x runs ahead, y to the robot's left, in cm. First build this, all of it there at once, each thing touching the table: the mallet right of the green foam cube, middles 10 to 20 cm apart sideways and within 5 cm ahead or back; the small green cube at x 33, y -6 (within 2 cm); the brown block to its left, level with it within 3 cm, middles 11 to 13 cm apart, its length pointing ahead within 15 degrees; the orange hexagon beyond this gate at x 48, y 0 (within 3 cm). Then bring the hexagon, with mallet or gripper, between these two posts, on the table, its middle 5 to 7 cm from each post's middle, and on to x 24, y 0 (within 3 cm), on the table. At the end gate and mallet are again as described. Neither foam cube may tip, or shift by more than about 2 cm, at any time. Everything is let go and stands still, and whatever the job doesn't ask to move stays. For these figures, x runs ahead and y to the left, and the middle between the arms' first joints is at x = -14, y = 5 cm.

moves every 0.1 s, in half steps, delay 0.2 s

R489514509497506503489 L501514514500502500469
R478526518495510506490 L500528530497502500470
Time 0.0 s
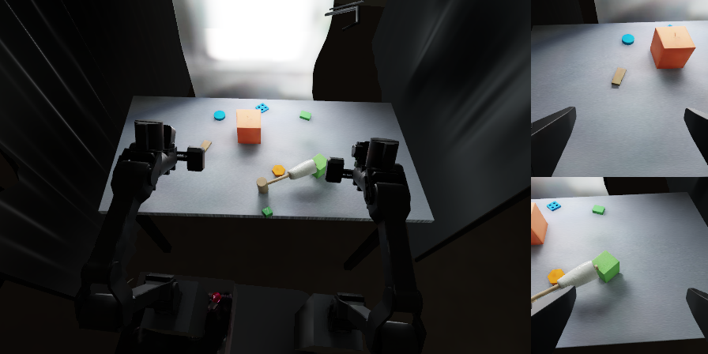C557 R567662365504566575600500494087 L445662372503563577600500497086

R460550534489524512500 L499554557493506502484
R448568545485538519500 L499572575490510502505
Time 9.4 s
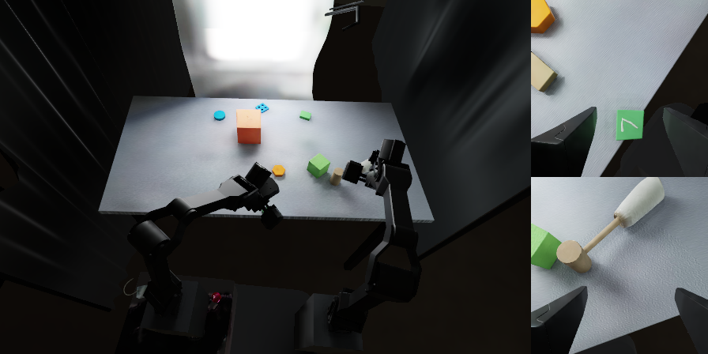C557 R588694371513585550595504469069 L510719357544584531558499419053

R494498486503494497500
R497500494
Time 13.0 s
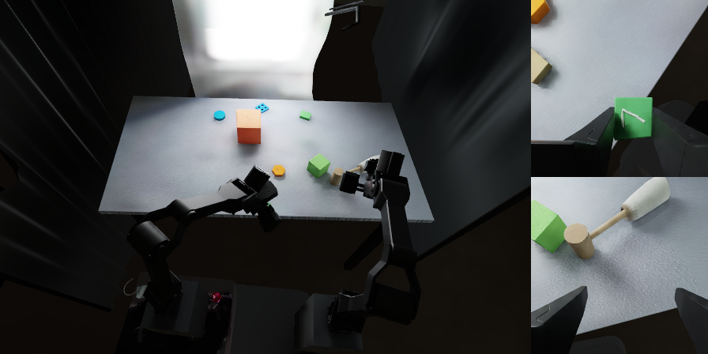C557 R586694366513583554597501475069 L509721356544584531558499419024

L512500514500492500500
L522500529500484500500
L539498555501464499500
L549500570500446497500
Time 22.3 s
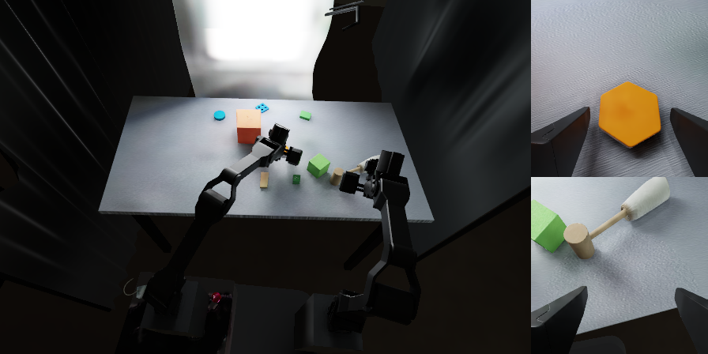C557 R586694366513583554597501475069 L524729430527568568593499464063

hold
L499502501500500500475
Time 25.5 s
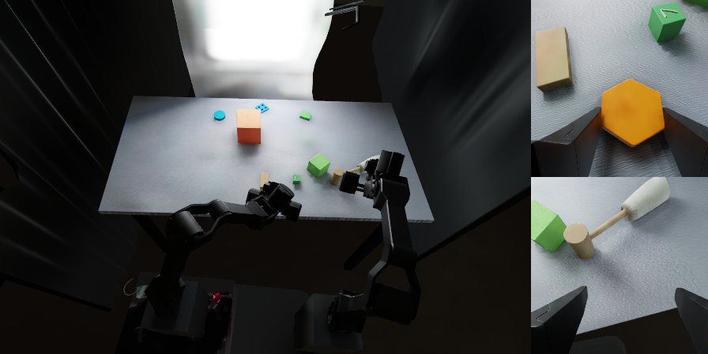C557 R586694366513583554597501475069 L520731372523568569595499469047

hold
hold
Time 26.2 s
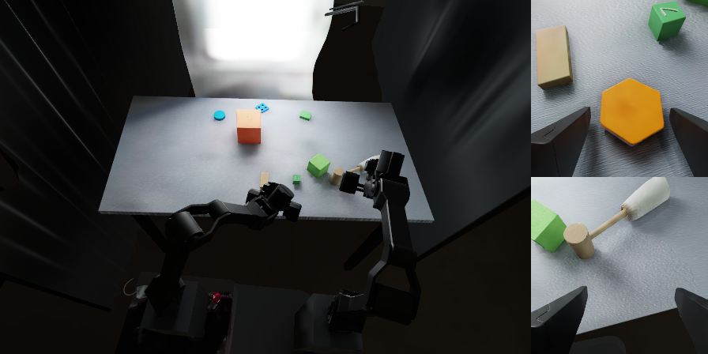C557 R586694366513583554597501475069 L520730372523568569595500469063

L484412485
L472414477
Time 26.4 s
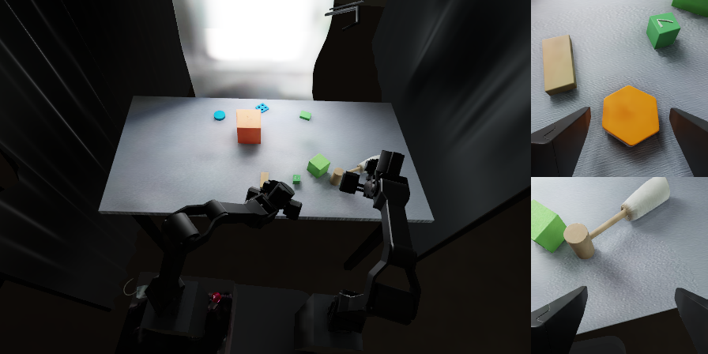C557 R586694366513583554597501475069 L519725372523568569595499469063

L468428470
L471450473
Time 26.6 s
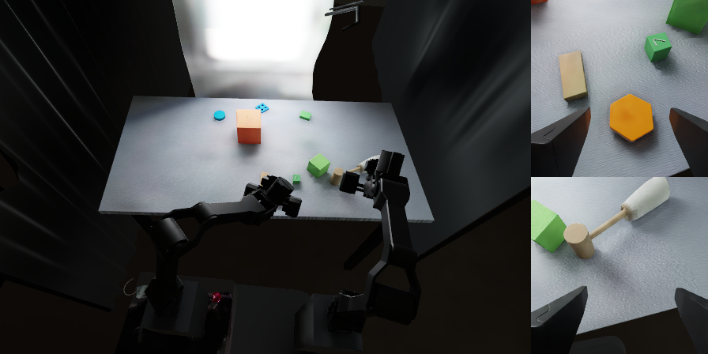C557 R586694366513583554597501475069 L518716370523568569595499469063

L476464478
L485482486
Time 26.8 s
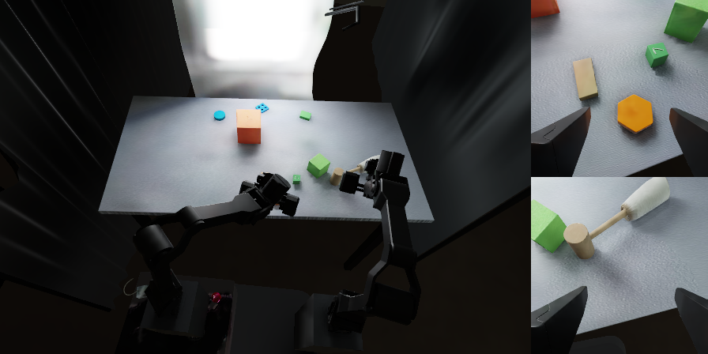C557 R586694366513583554597501475069 L515710367523568569595499469063

L491490492
L497496497
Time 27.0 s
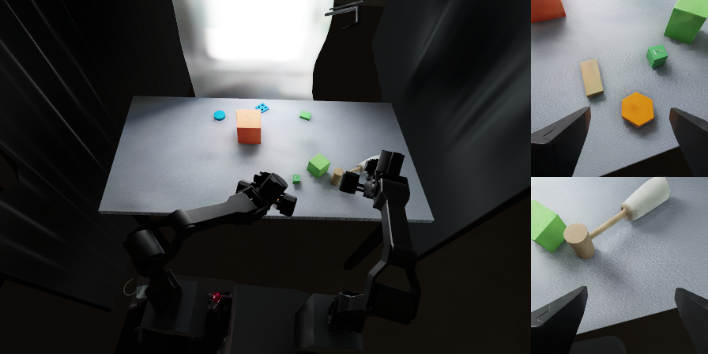C557 R586694366513583554597501475069 L512706365523568569595499469063

hold
hold
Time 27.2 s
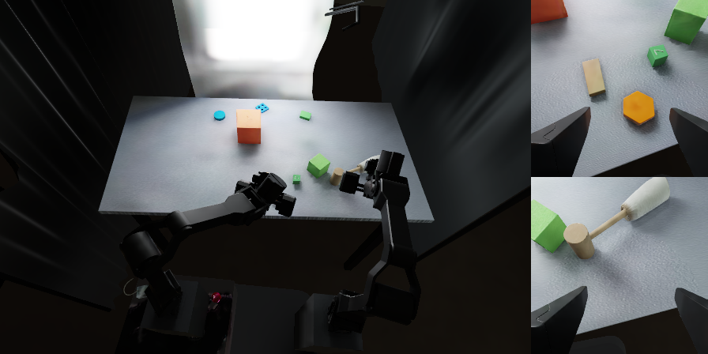C557 R586694366513583554597501475069 L512705365523568569595499469063

hold
hold
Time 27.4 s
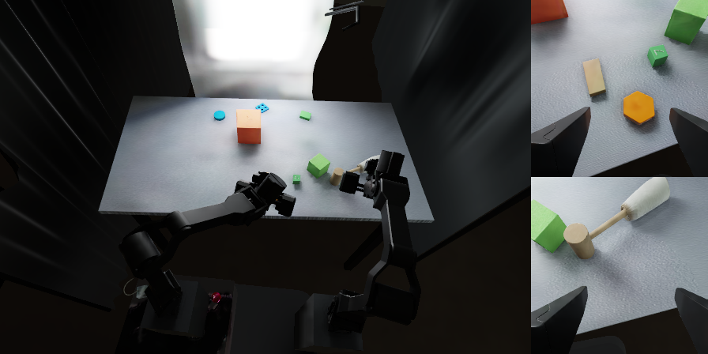C557 R586694366513583554597501475069 L512705365523568569595499469063

hold
hold
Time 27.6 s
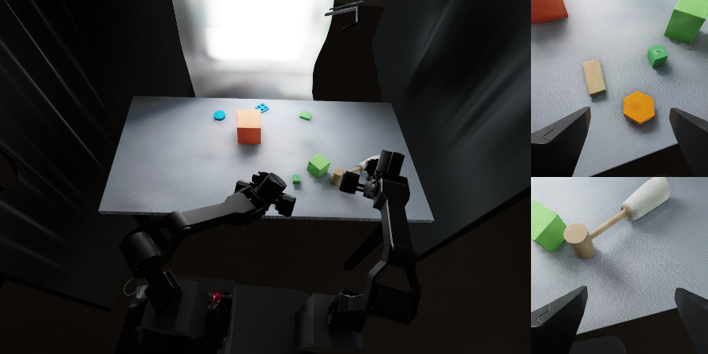C557 R586694366513583554597501475069 L512705365523568569595499469063

hold
hold
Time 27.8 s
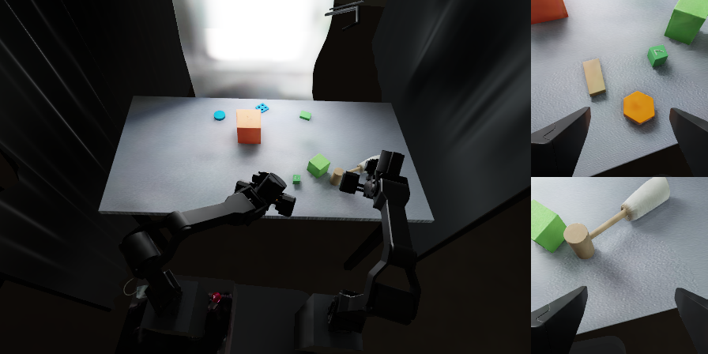C557 R586694366513583554597501475069 L512705365523568569595499469063

hold
hold
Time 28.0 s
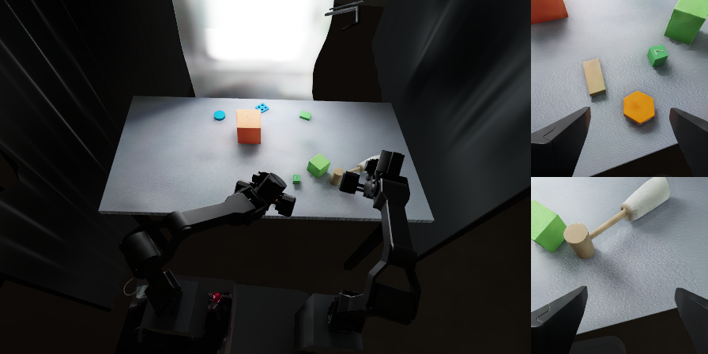C557 R586694366513583554597501475069 L512705365523568569595499469063

hold
hold
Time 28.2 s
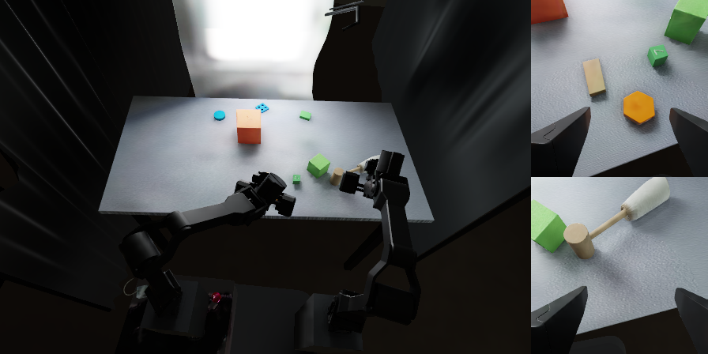C557 R586694366513583554597501475069 L512705365523568569595499469063

hold
hold
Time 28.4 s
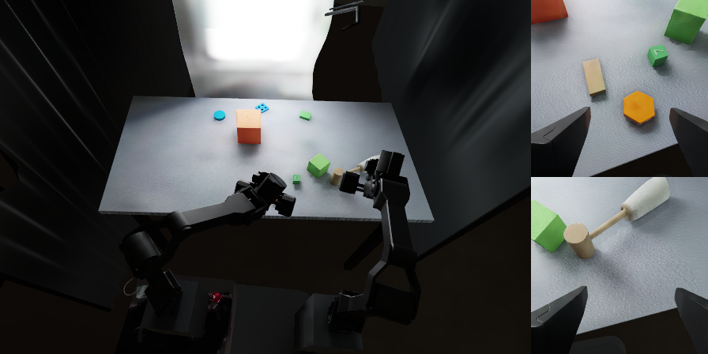C557 R586694366513583554597501475069 L512705365523568569595499469063

done
